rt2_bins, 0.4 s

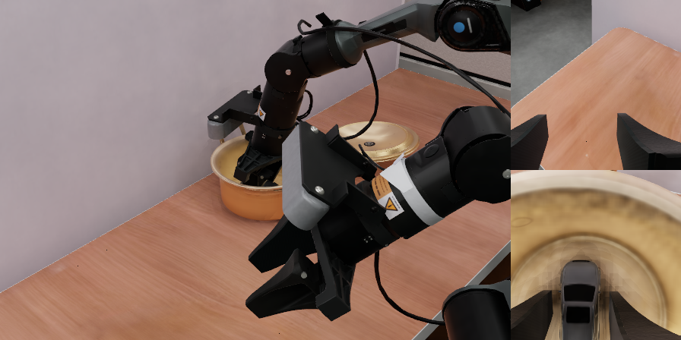R 457 -22 23, 25 6 -97, 23 -97 0, 43. L 155 292 201, 59 52 -62, 66 -75 0, 55. Camera -174 643 615, 59 -61 -53, -73 -68 -2

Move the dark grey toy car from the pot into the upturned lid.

0 128 128 128 127 129 128 255 128 128 128 128 128 128 115
